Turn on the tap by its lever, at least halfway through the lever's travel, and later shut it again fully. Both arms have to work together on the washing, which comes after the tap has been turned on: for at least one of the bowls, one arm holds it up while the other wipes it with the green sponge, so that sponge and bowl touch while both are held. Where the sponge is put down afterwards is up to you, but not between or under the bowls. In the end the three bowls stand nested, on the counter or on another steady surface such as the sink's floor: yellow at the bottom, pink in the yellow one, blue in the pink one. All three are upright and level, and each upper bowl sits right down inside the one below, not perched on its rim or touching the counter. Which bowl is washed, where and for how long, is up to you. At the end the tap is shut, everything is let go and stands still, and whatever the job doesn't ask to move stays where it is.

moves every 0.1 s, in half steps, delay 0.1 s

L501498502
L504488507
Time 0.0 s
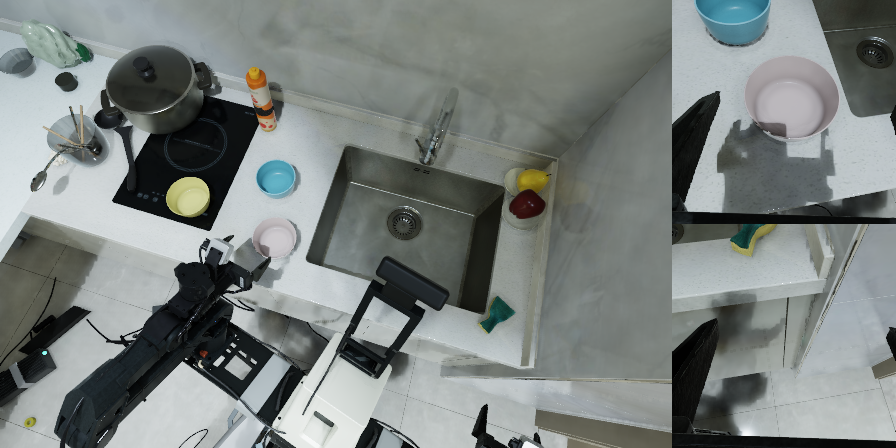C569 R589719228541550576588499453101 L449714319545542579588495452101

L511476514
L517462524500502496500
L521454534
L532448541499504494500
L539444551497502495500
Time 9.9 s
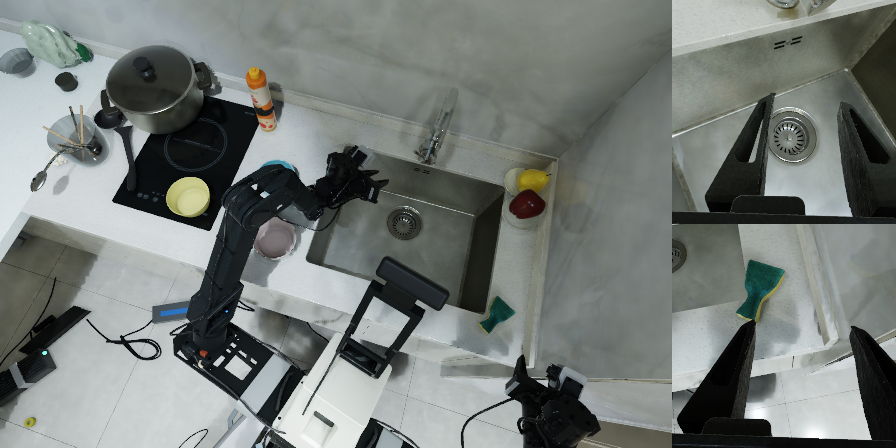C569 R601708256536562570587505451056 L529728373573547550565475428036

R496570559484504512500 L425492481498514508500
R491574557483504511500 L425494478498514508500
R492578555483506506500 L424496479496514509500
R486582553482506504500 L425496478496514509500
R484586550482508504500 L425496481498512508500
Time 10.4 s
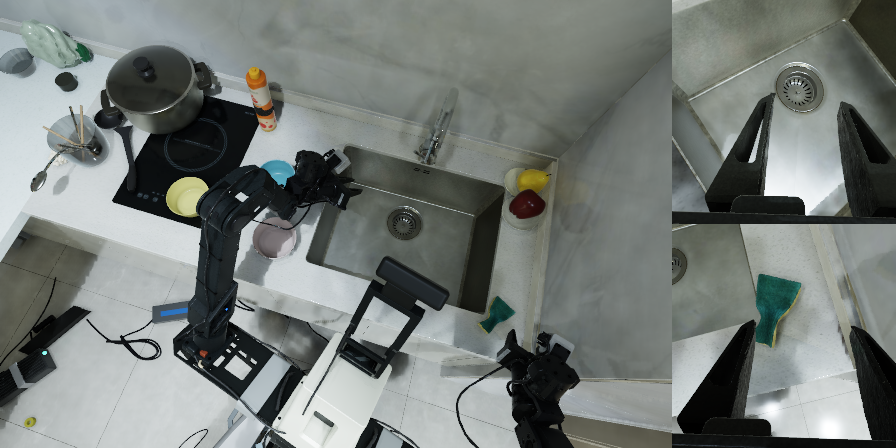C569 R601718269538566565582508444056 L510729366576555535554478419036

R479588546482508502500 L426496480498514508500
R477588543483510499500 L426498480496514509500
R470592540482510497500 L426498480496512509500
R469594538482510497500 L426498480496512509500
R474576523484502501500 L425500478496512509500
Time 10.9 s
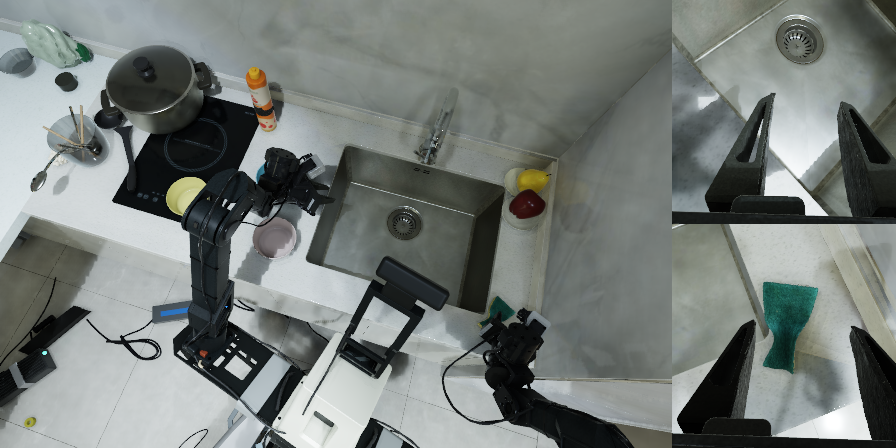C569 R600728279547567558575505434056 L494730361575561524544479413036

R479554508485496502500 L426500480496512509500
R488536500488496500500 L426502480496512509500
R490530499491498501500 L427502481495512510500
R490530499491498501500 L428500483496512509500
R489530497491496501500 L428500483494512509500
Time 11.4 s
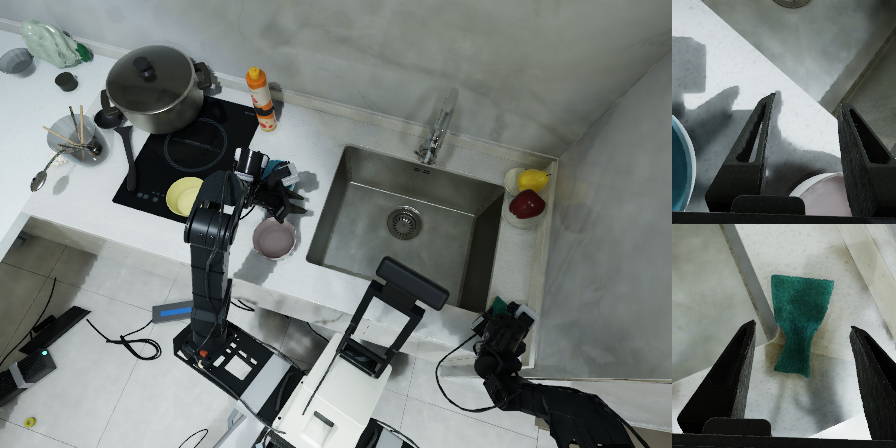C569 R598733281547569555574503433056 L475732353572568510531480407036

R492524498493498500500 L455500492494504506500
R496514498 L462504495494502506500
R497508499 L460502492499508506500
L454504491494506506500
L473502498495502503500
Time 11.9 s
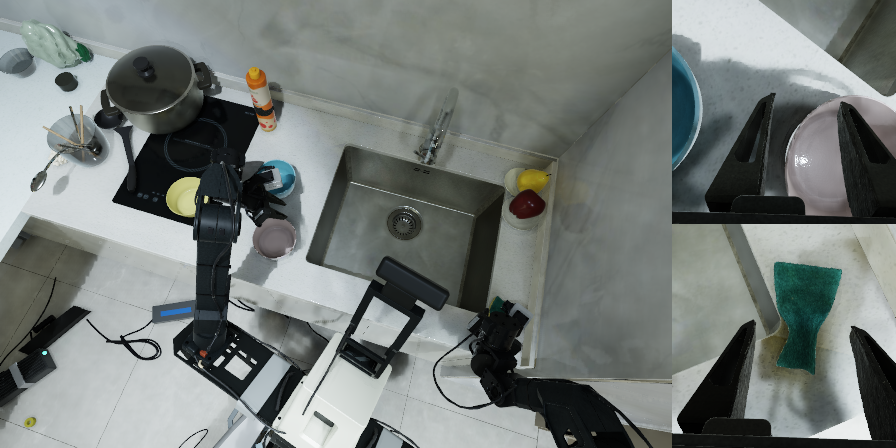C569 R597736281546570554575501434056 L464732350569573502524480405036

L478502499494500501500
L479502497498502501500
L477502498497502502500
L482500497
L483500499499502503500
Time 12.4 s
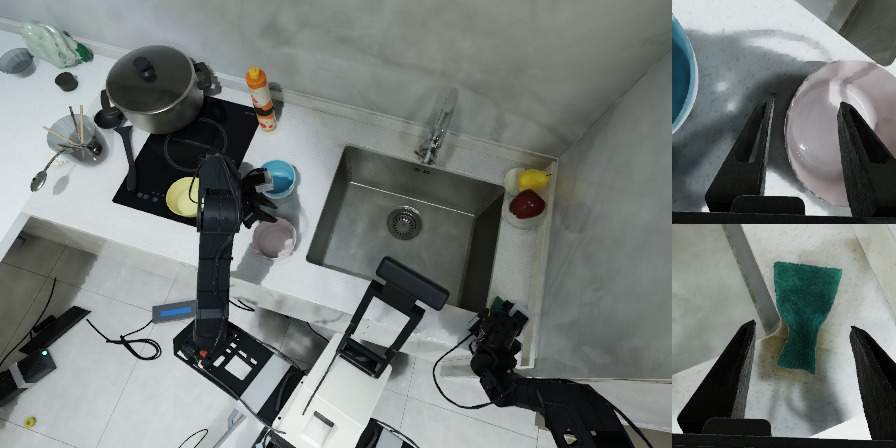C569 R597736281547570554575501434056 L459733348568574498522478405036

L483502499
L484502501499502503500
L483502499
L488500500
L494500501
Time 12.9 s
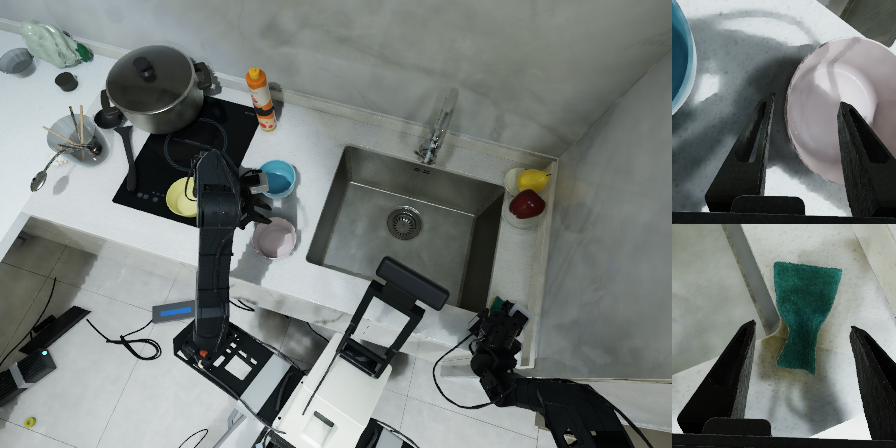C569 R597736281547570554575501434056 L456733347567574497520478404036

hold
hold
hold
hold
hold
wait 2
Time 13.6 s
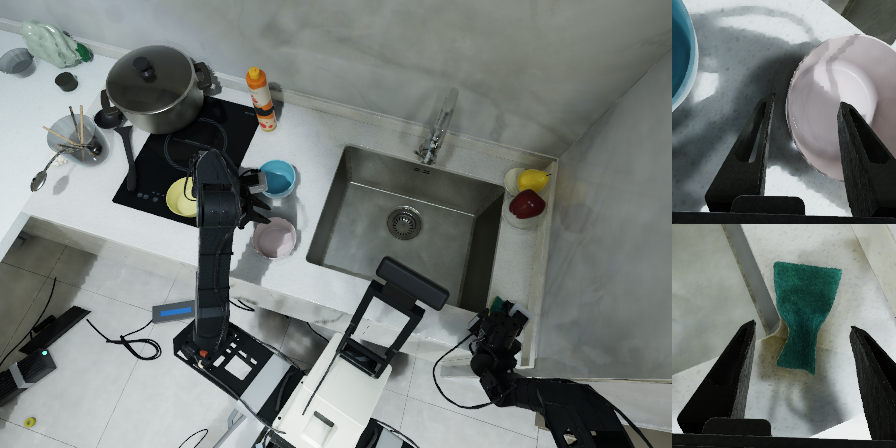C569 R597736281547570554575501434056 L455733348567574497520478405036

R503514501500502500500 L504510500
R507526503500506500500 L506520499
R508548502496510500495 L510536494
R510558501496512500495 L511546491
R509560499496508500500 L508544490
R505554497 L506538491
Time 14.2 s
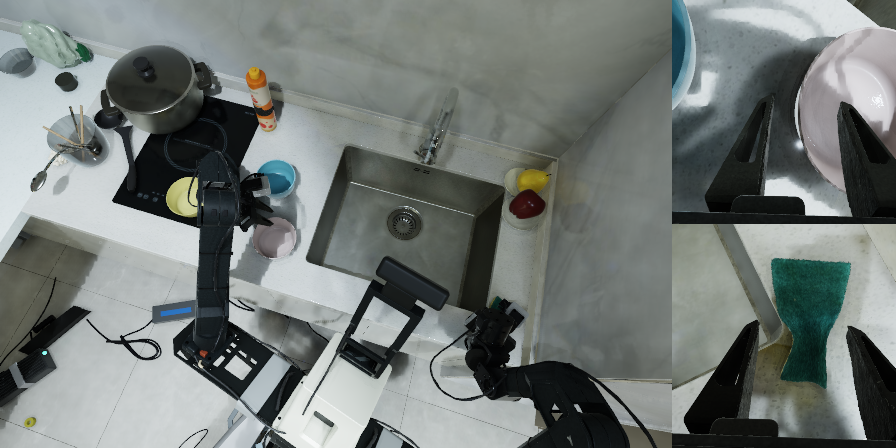C569 R598744283550570551570502429051 L456740348566575498521479404036

R503540493 L506528494
R501528494 L503518493
R502514496497502499460 L503510493497502499465
R502506496500502500460 L504504495497502499465
R502502499500500500463 L505502497497500499479
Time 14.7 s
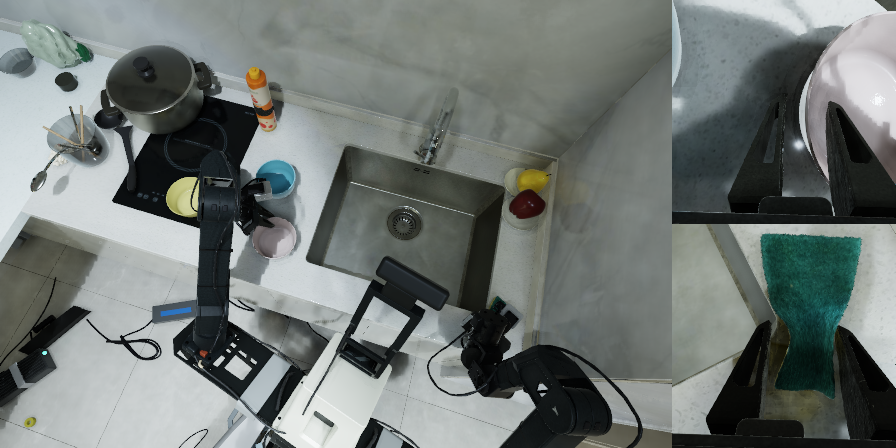C569 R598750282550570550570501428021 L457744347566575497521478405005

R501502497500500500479 L503502498
R501502497498500501479 L502502496
R501502497498500501479
R502480499 L502480499
R502460499 L502460499
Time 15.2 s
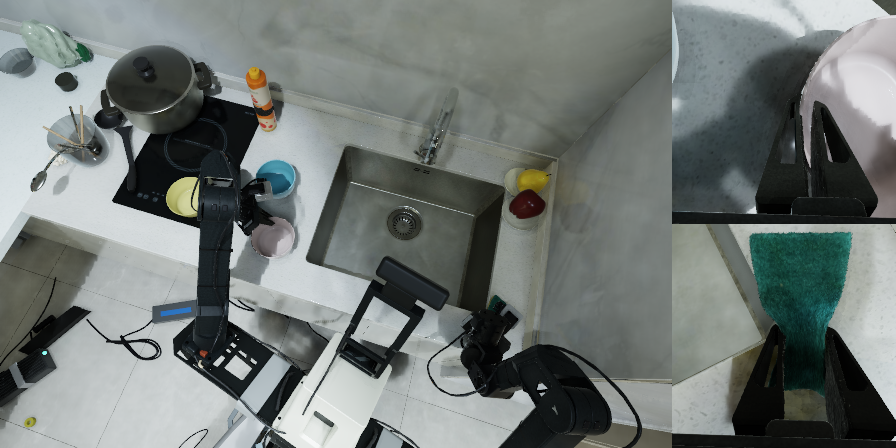C569 R598750282550571550570501428021 L457744347566575496520477405005

R501436502 L499438503
R503420508506500499490 L498426508
R502440511507500500490 L498450508
R501468509507502500490 L500476507
R500488504 L500492504
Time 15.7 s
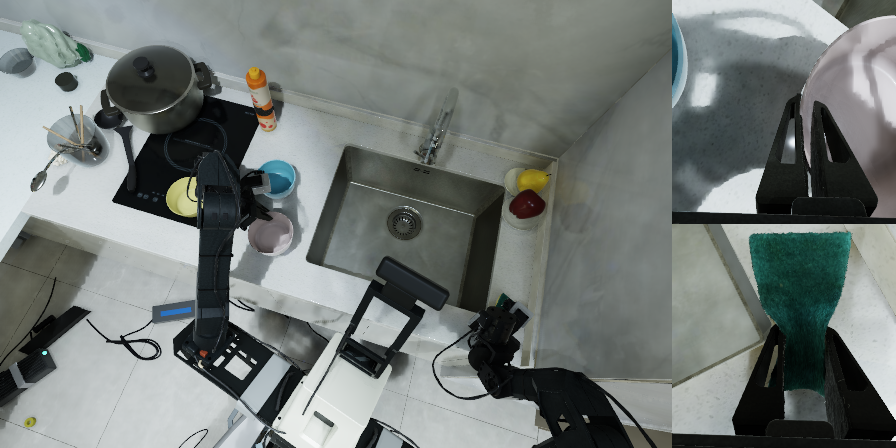C569 R599739281551571549569501428021 L457733347566575495520477405005

R497496502 L499496503
R497498502 L498496504
L498496504
L499496503
hold
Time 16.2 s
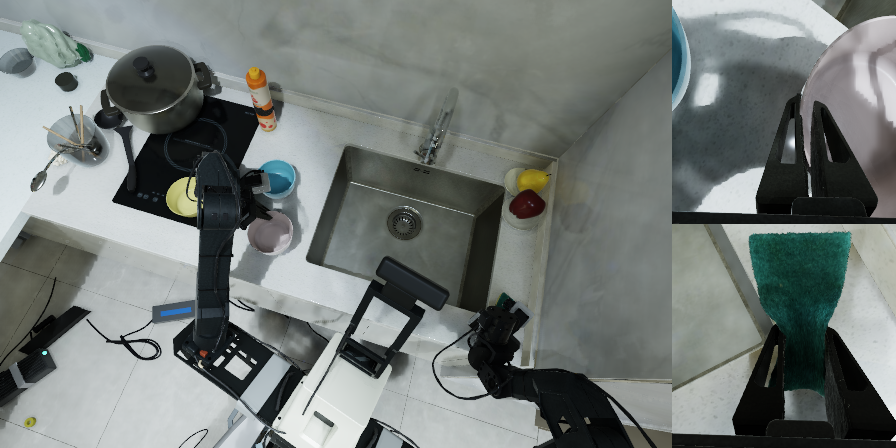C569 R599738282551571549569501428021 L457733347566575496520477405005

hold
R489490509500498507490 L517498501503498501497
R476480517498496513490 L533498501506498501497
R462464530501496521490 L558496495513500502497
R452456537501494525490 L570494492515498502497
R450454540501494528490 L579490491519500500497
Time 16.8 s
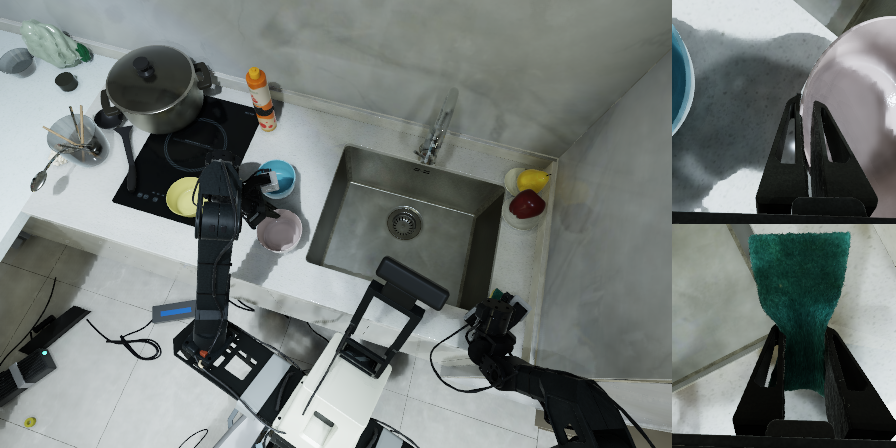C569 R592735285540578548570508429020 L465733348565576503527481406005

R448456542500492531490 L579488491519500500497
R449462539499492533490 L579490491516500499497
R450464538500492535490 L578490489516498499497
R450470538499492536490 L578492489514498500497
R450474538497492537490 L580492488513498499497
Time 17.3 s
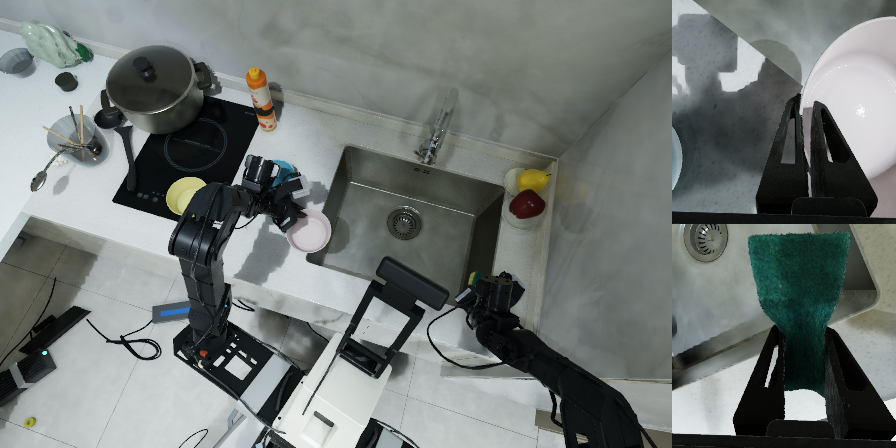C569 R580726293515585550569526433020 L481732348562577516532493406005

R448480537497492537490 L581492490512498497497
R448482537497492537490 L578496489511498498497
R449482536495492538490 L578498489512498500497
R451482535495492538490 L579500491510498501497
R451484535495492538490 L583498493512498500497
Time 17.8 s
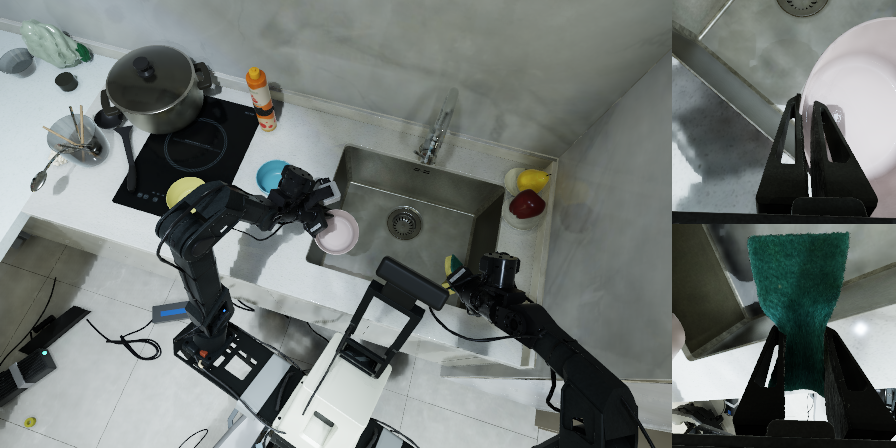C569 R566720302481586548561548437020 L498731348560575528537505407005

R452484537495494538490 L581500494512496500497
R452486537496494535490 L582502492510496501497
R450488538496492535490 L581502490510496501497
R450492538496492535490 L582502492510496501497
R450496540495494534490 L582502492510496501497
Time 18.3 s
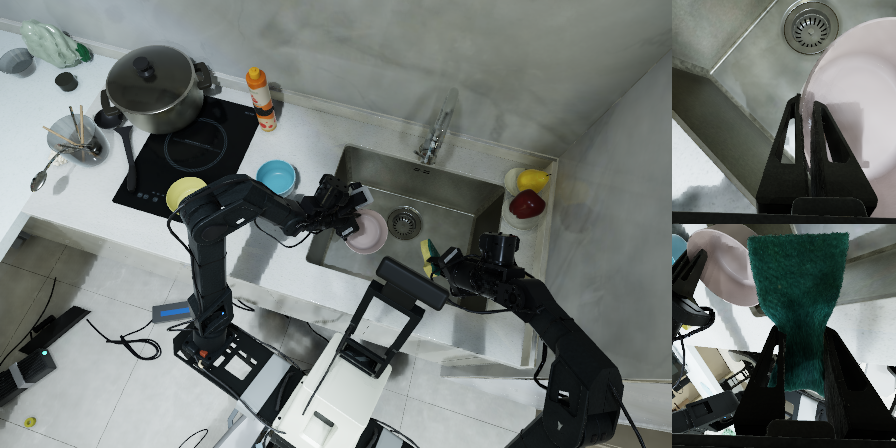C569 R553714310450575543546565440020 L516729348557572540542516411005

R445500541494494532490 L582504492510494501497
R447504540496494528490 L576504490510496501497
R465508527497496518490 L553506491
R473518521497496511490 L526508493
R476520522498496508490 L509506495
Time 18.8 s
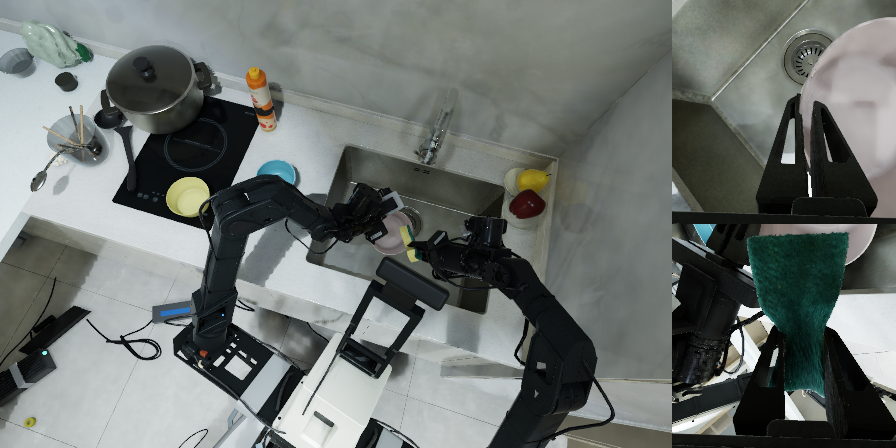C569 R543714318433563539533573440020 L531730347555569547545523414005

R476522522498498508490 L503500498
R482518513499498506490 L503498498
R486514511499498506490 L503498498
R489510512 L502498496
R489512512500498504490
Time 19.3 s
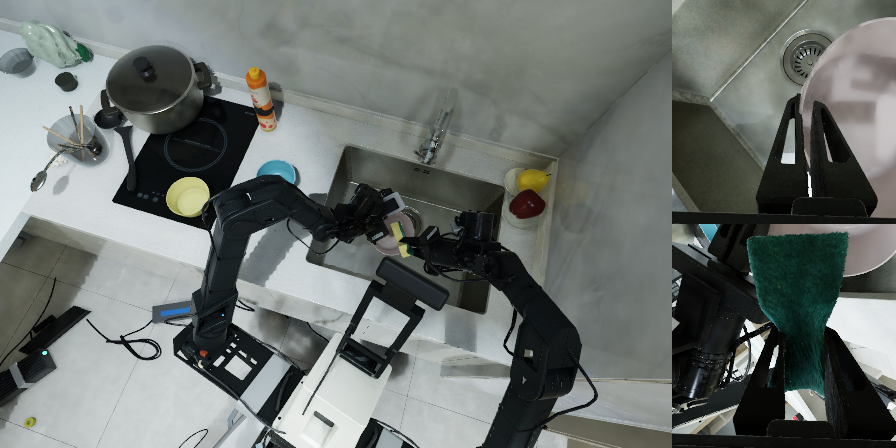C569 R539717322429560537530574439020 L532730347555569547545523414005

R487512510499498506490
R487512510
R487512510500500504490
R489510509
R493508504
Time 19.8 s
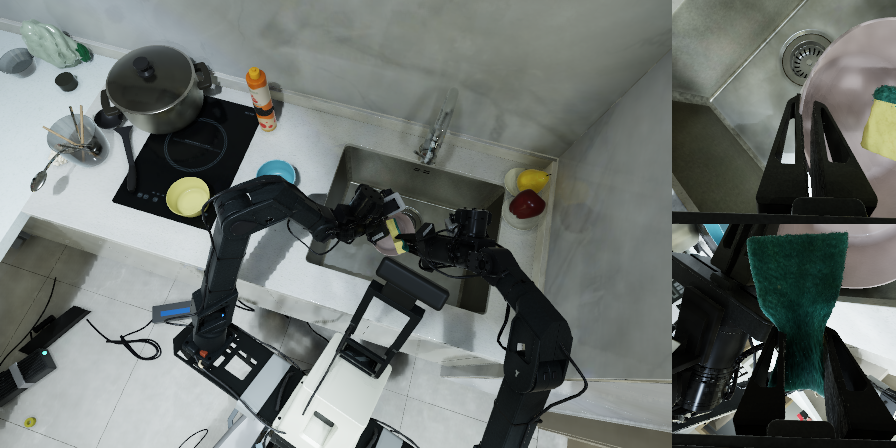C569 R536719324427557537528575440020 L532730347555569547545523414005

R496506500
hold
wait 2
R496516505
R496532509
R498552513502500499490
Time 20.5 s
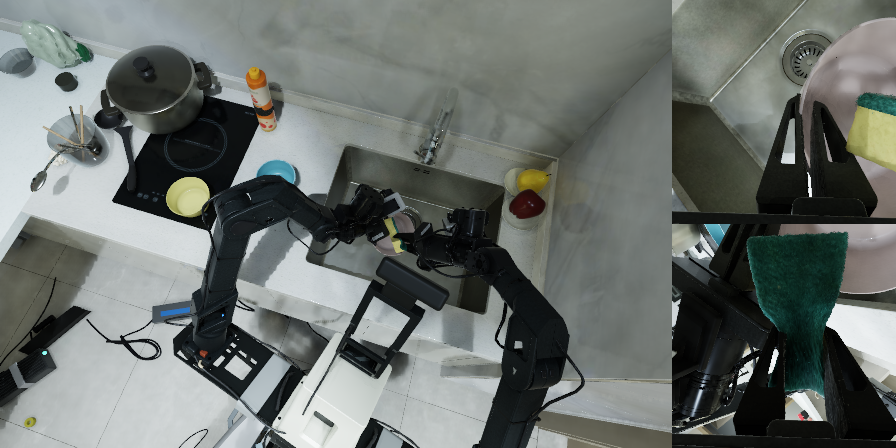C569 R535720325426556537527575440020 L532730347554569547545523414005

R498562515
R502560515
R504554514498500497490
R506532517
R509510525
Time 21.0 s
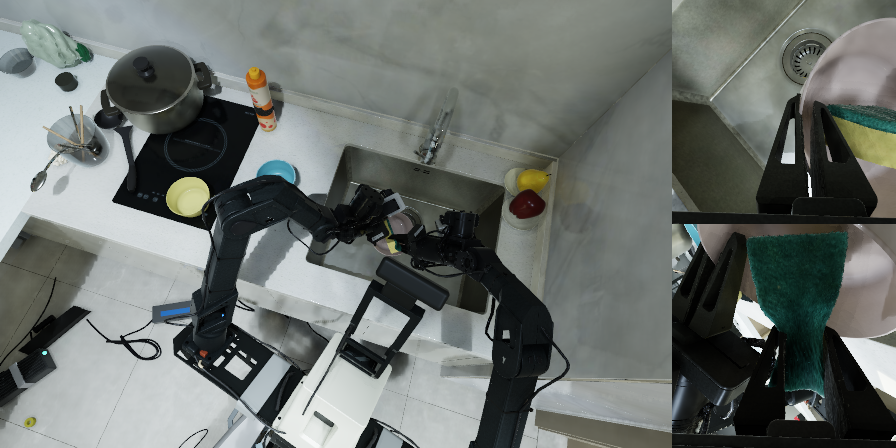C569 R534731328426557537528575440020 L532730347554569547545523414005

R497502518
R486502511
R478510490
R477512481
R490516473
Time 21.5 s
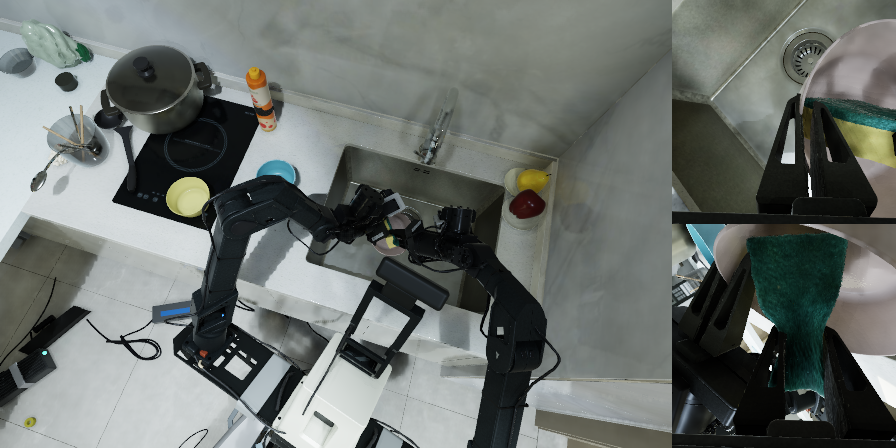C569 R533731331427556539528576442020 L531730347554570547545523414005

R503516470 L504496502
R519516477 L502496503
R528516480 L501496506
R533508503 L499498503
R531504516
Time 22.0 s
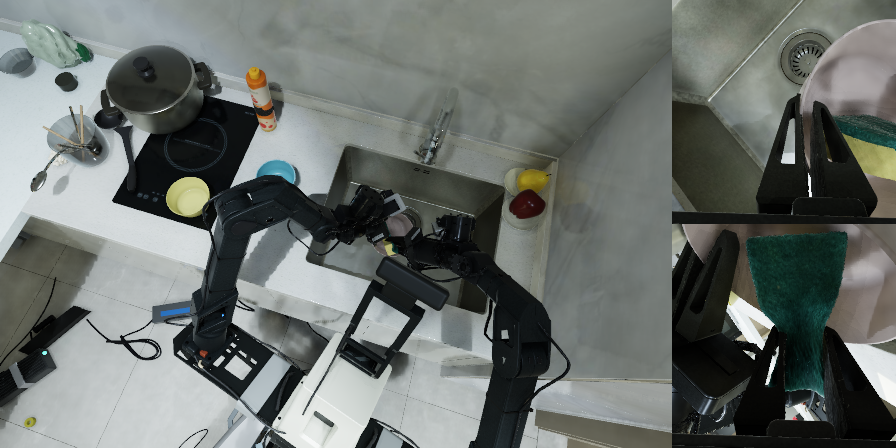C569 R534733327426556537528576441020 L532730346555569547545523414005

R514496527
R498496527
R483500518
R475504509
R474510492 L502502496
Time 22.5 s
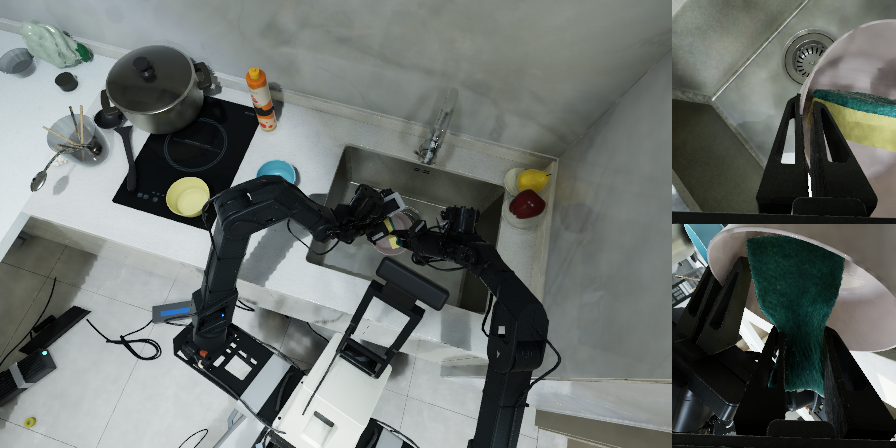C569 R535731331427557538528576441020 L531730347554569548546524414005

R477514481
R492518472
R502518468 L504496500
R517518475 L501494502
R526518481 L500494504
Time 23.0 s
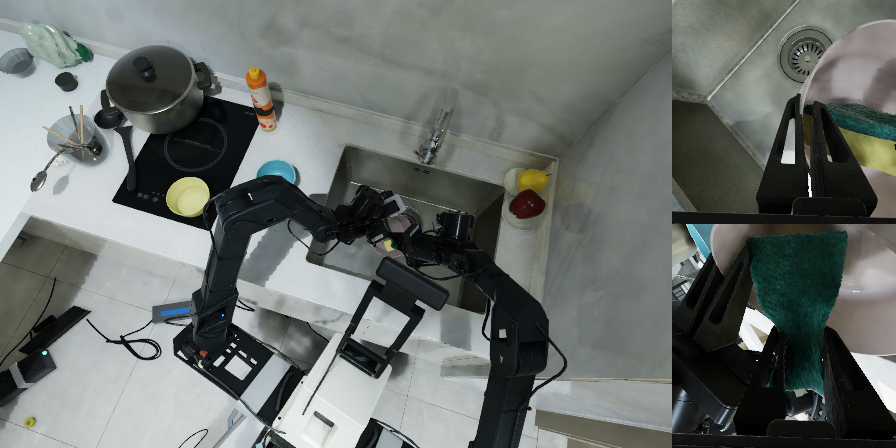C569 R532732329427555540527578444020 L532731346555570546544523413005

R528514497494498499490 L498494508
R526508512 L498500504
R513494513 L497500502
R500484507 L497504499
R497470492 L496506498
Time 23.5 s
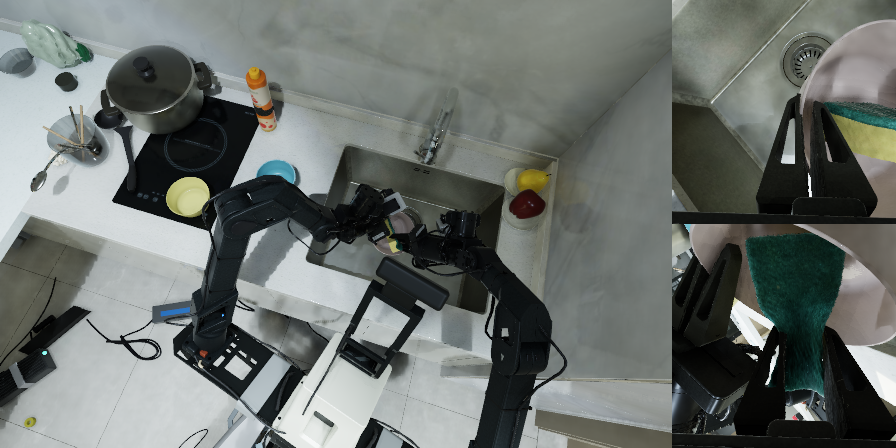C569 R535731329426556537528576442020 L532729347555568548546523414005

R500458481 L498506497
R503448475 L499504498
R505444474 L499504498
R505448471 L499504498
R505448471
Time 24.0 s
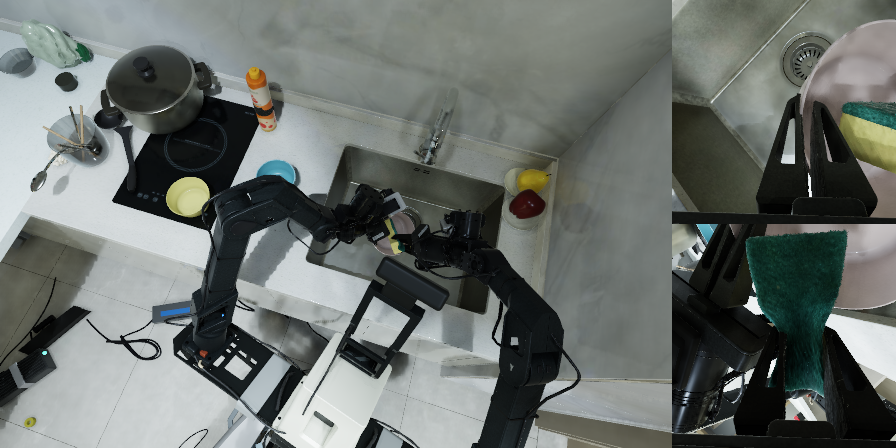C569 R535723325426556538528576441020 L532729347555569548545523414005

R505466481
R504482491
R502498496
hold
hold
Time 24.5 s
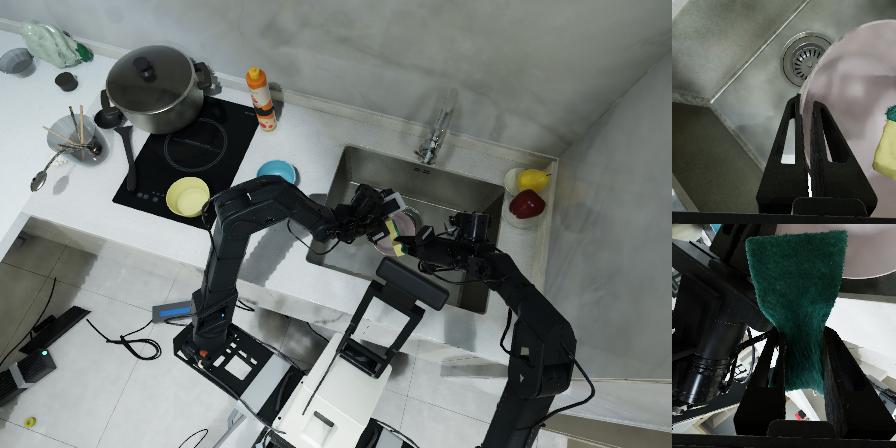C569 R536718322426556538528576442020 L532729347555569548545523414005

hold
R513498487499502491490 L494500501500498500497
R527496476500504481490 L489500502
R543486464502506473490 L474500504497494499497
R554480457505508466490 L460498508496492498497
R559484454506508464490 L444492511497488495497
R558488453505506466490 L433490513497486495497
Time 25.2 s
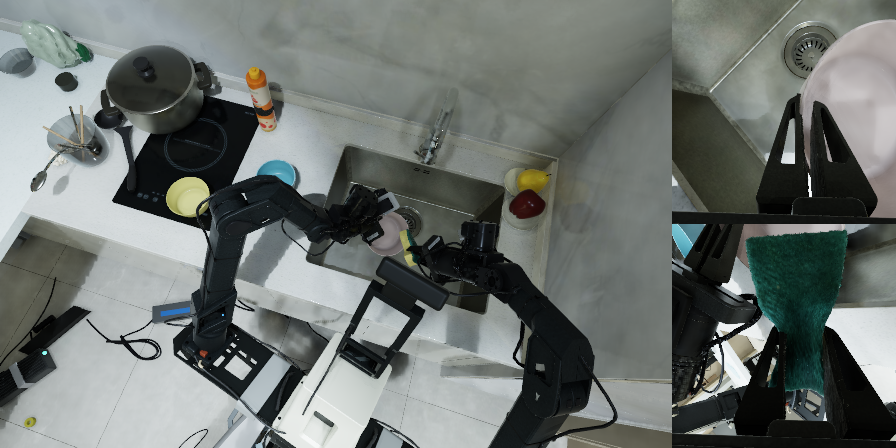C569 R545718315443571541541568439020 L527730347554570547548521415005

R559496454505506466490 L427490515497486495497
R559502459506506464490 L425488516496484493497
R559510459504508465490 L422488515496484493497
R557516460504508465490 L422488515497484495497
R558520461504506465490 L421488516497484495497
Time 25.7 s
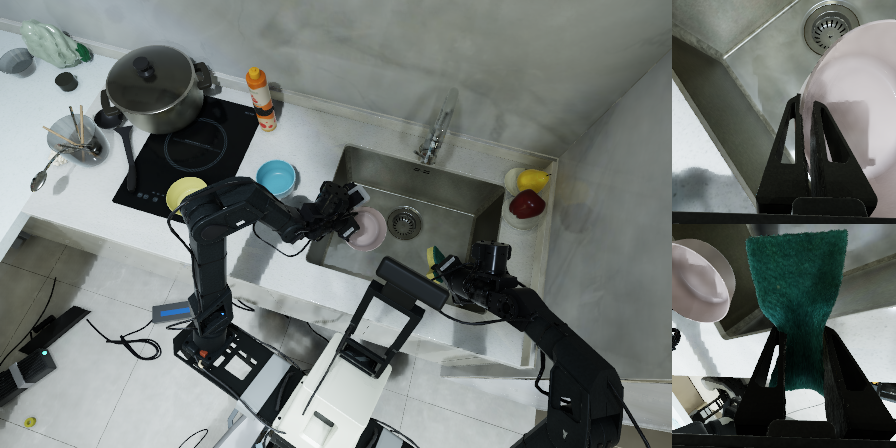C569 R559721305471584546557554438020 L510730349551570550558514420005

R560524463504506465490 L422488515496486493497
R561526462504508465490 L421488516496484493497
R560528460504508465490 L421488516497484495497
R560528460502508466490 L422488515498484497497
R563528461501508464490 L421490513497484495497
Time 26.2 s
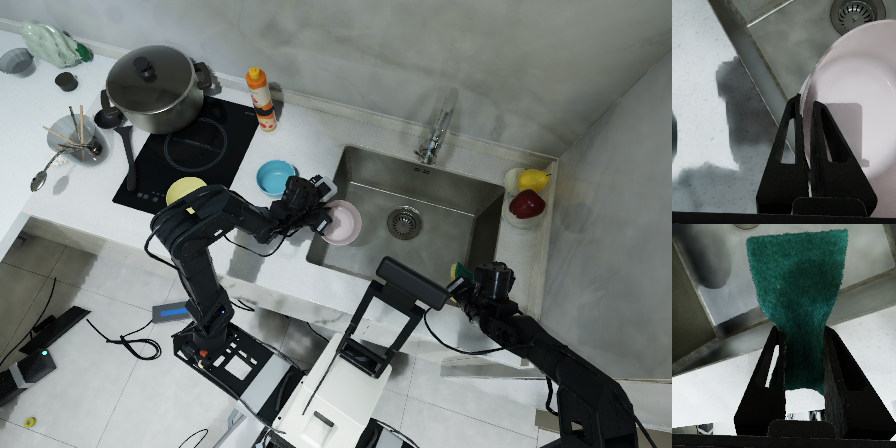C569 R573727297501587550568536436020 L493729352548571551567507427005

R563528461503510463490 L421490513497484495497
R560528460503510463490 L420492515498482497497
R557530460502508466490 L421492513498482497497
R558532461501508467490 L420494512496482498497
R553536465500508469490 L419494513496482498497
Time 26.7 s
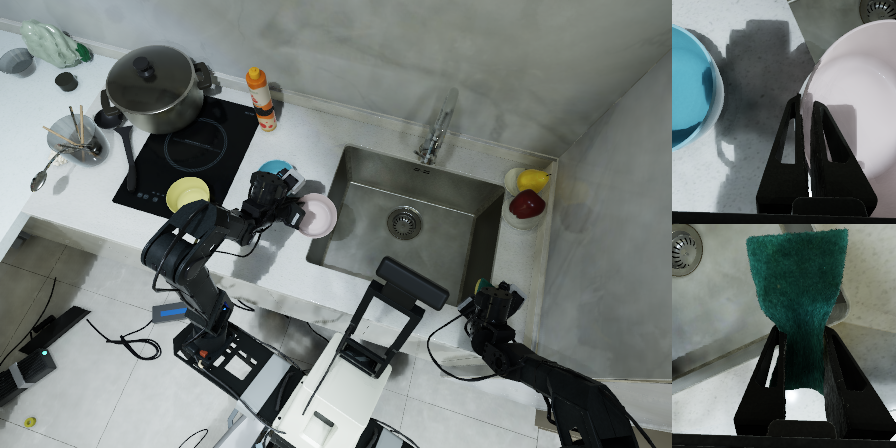C569 R588734288532580551571516431020 L475728355546571554576501435005

R545538470500506474490 L419494513496484498497
R533546473499504479490 L419496513496482498497
R527550476498504482490 L419496513494482499497
R517554482495502489490 L419498513494482499497
R510556486496502493490 L420498515494482499497
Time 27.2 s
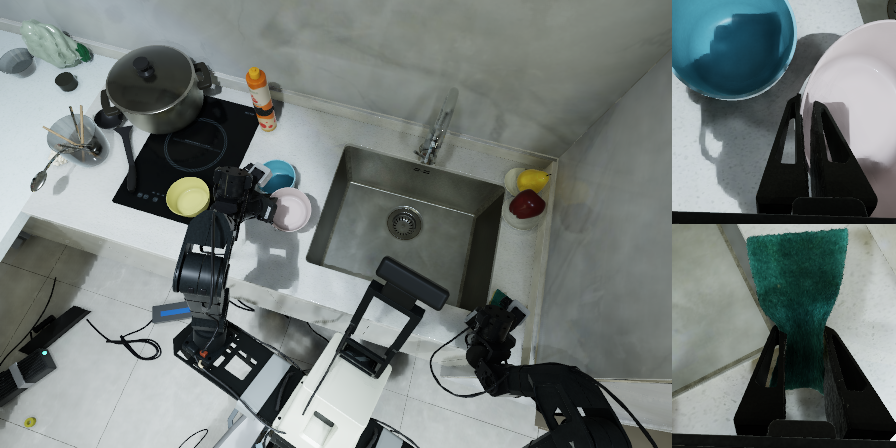C569 R597742283549571551570504428020 L457726357543572555583494444005

R505544492 L418500516494484499497
R503534493 L418500516494484499497
R502518496497500499531 L418500516493482497497
R502510496498500501531 L420500515493482497497
R502504499498500501524 L418502516493482497497
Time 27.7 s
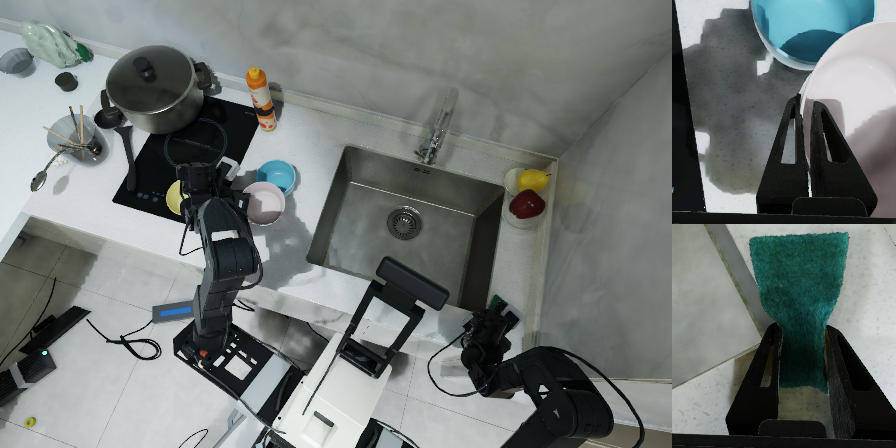C569 R598749282551570550569502428044 L438725360538573556589488455005

R502502499497500499505 L417502514492482495497
R501486497 L419502513492482495497
R498468497 L419502513492482495497
R495442496 L419502513492484495497
R490426495 L419502513492482495497
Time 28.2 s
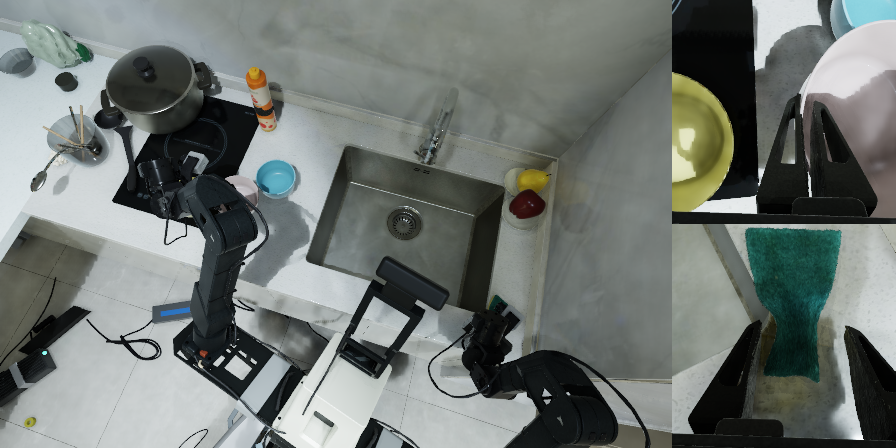C569 R598746280551572547569499428049 L420725363534575557593483467005

R493446500507500500500 L447502509493488497497
R492452498507500500500 L453502508495490496497
R490456492 L453500508495492496497
R488454491 L449500508496490498497
R493466500 L467504504496492498497
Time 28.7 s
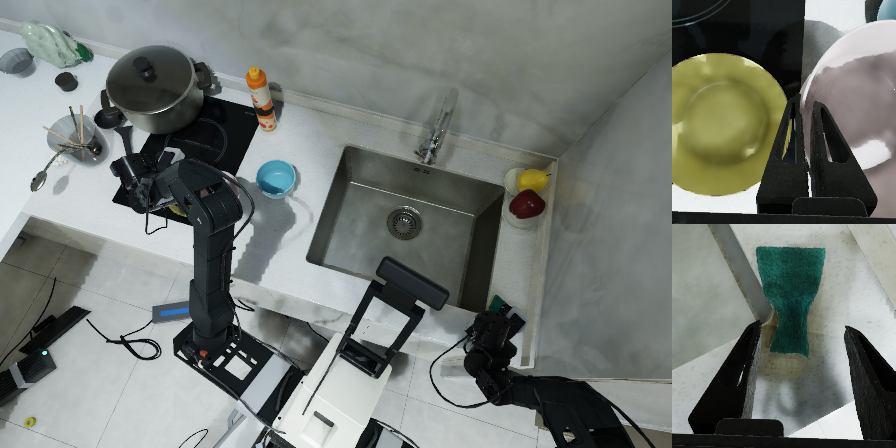C569 R596736278551571548569500428049 L409725365531576557595480475005

R493474497 L473502502497494499497
R492476495 L473500502
R492474495 L473498505499496498497
R493478497 L476500503498494497497
R494480499 L480500503
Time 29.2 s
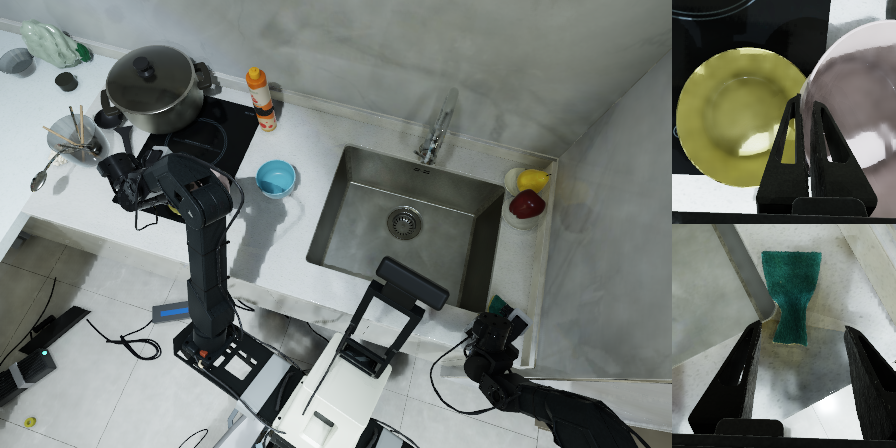C569 R594731277551571549569500428049 L404725366530577556595478479005

R494482499 L480500503
R496482498 L480500503500496500497
R495482496 L480500503
R497486499 L487500501
R498492501 L494498501
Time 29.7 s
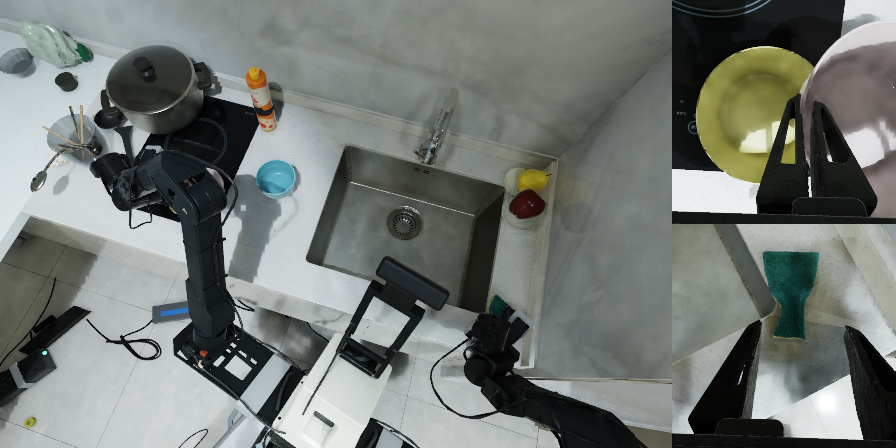C569 R593727275551571549569500428049 L400725366529577556596477481005

R501496502
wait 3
L483500503
L470502505
L450510507501500497497
L440514509
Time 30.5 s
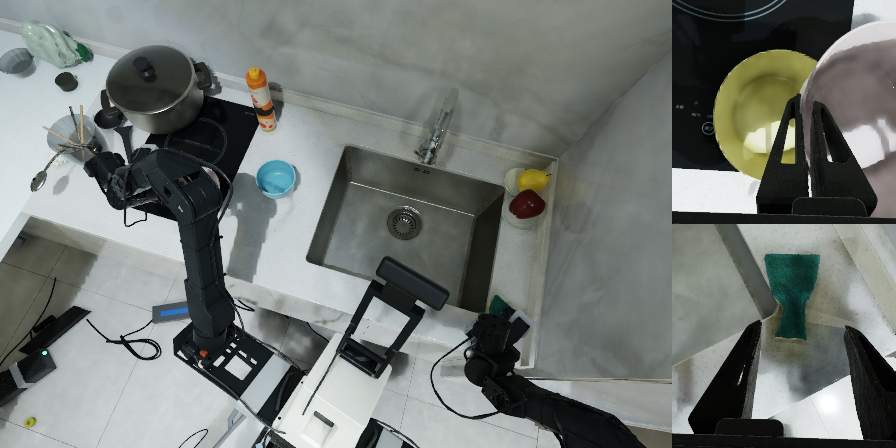C569 R592727276551571549569501428049 L395724367530577557595478480005

L441524508
L452530506500498496497
L473522502
L481524500
L487526501
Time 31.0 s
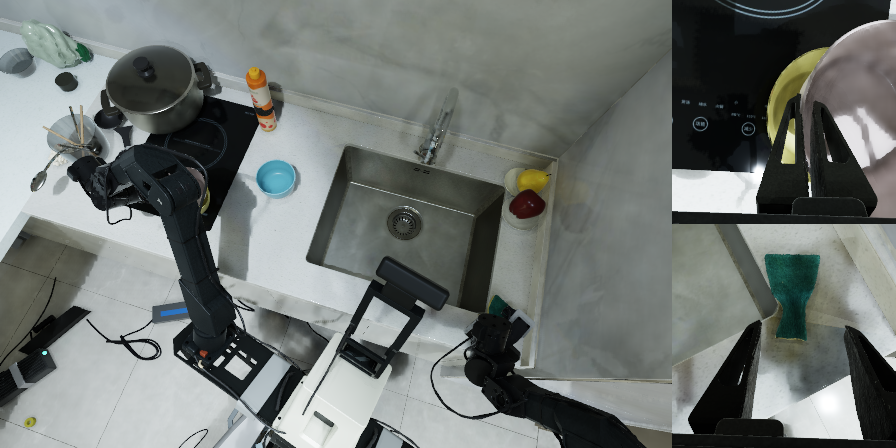C569 R593727276551571549569501428049 L386729369531576557595476481005

L491526501
L496528498
L502526499
L503524498
L505522497
